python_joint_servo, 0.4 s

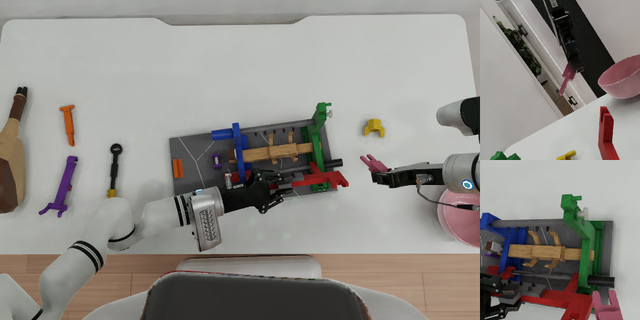R joints 34 35 -155 -110 123 29 -6, 258 -245 203, 15 42 -90, 27 -89 -37, 20. L joints -11 -117 132 51 38 48 -9, 257 -75 127, 26 -94 -22, -82 -10 -56, 22. Camera 145 3 861, 22 1 -98, -2 -100 -2
right.servo_j([0.592, 0.603, -2.702, -1.918, 2.148, 0.509, -0.101])
right.gripper.move(0.020)
left.servo_j([-0.197, -2.036, 2.303, 0.893, 0.661, 0.839, -0.159])
left.gripper.move(0.022)

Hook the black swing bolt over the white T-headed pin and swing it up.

right.servo_j([1.051, 0.691, -2.900, -2.102, 1.702, 0.603, 0.758])
right.gripper.move(0.000)
left.servo_j([-0.120, -1.837, 2.336, 1.080, 0.656, 0.847, -0.298])
